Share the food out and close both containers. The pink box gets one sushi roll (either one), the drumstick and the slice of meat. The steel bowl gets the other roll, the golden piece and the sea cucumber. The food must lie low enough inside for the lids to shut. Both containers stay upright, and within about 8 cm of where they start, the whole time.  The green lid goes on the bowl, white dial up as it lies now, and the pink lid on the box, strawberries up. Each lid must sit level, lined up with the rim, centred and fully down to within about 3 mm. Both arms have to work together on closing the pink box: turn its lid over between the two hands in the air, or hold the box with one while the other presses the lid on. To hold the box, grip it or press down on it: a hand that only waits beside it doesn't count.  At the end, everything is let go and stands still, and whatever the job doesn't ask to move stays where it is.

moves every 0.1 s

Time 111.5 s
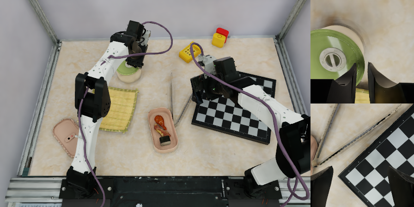C561 R540708376462575555588511546087 L474719420516588544594500466017

L500503498
L500504498
L500504498
L499503498
L499504498
L500504498
L500503498
L499503498
L499503498
L500503498
L500504498
L500504498
L500503498
L499503498
L499503498
L500504498
L500504498
L500503498
L500503498
L500503498
L500504498
L500503498
L500503498
L500503498
L500503498
L499503498
L499503498
L499493499501500500500
L500483499503500499500
L499474499505500498500
L498464499507500498500
L481453493510497497500
L465441490512494497500
L450444478511488496507
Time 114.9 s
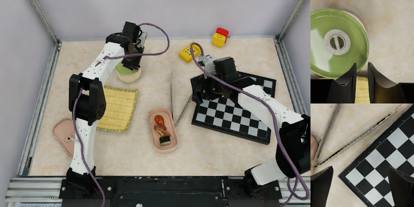C561 R540708376462575555588511546087 L471716415515589543595500468017

L443449476510483495507
L443468463505479495505
L446484455501477496500
L447495450498476496500
